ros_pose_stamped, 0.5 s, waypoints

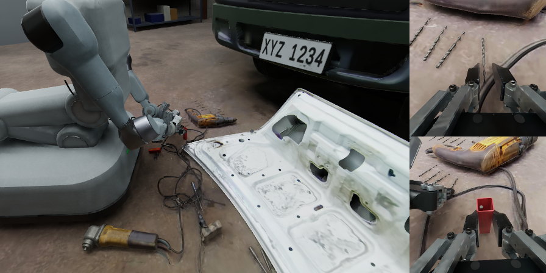R 272 296 61, 43 69 -58, 85 -53 0, 19. L 254 423 10, 57 47 -68, 64 -77 0, 18. Camera 338 -831 829, 4 81 -58, 100 -5 0
right_pose: {position: {x: 0.2716, y: 0.2957, z: 0.0606}, orientation: {x: -0.777, y: -0.429, z: -0.402, w: 0.224}}
right_gripper: {position: 0.0187}
left_pose: {position: {x: 0.2541, y: 0.4231, z: 0.0096}, orientation: {x: -0.860, y: -0.312, z: -0.379, w: 0.135}}
left_gripper: {position: 0.0181}

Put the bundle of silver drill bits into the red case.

right_pose: {position: {x: 0.2714, y: 0.2956, z: 0.0605}, orientation: {x: -0.777, y: -0.428, z: -0.403, w: 0.225}}
right_gripper: {position: 0.0000}
left_pose: {position: {x: 0.2515, y: 0.4237, z: 0.0066}, orientation: {x: -0.861, y: -0.314, z: -0.376, w: 0.136}}
left_gripper: {position: 0.0149}
